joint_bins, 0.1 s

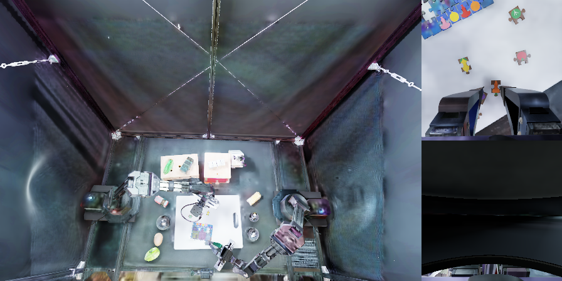R joints 47 40 16 -86 69 143, -189 -23 20, 53 78 -34, -83 56 -1, 0. L joints 5 31 -4 -8 67 130, 11 8 30, -14 6 -99, 53 85 -2, 20. Camera -205 19 1252, 44 -2 -90, 2 -100 4

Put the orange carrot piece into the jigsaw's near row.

128 128 128 128 128 128 0 128 128 128 128 128 128 85
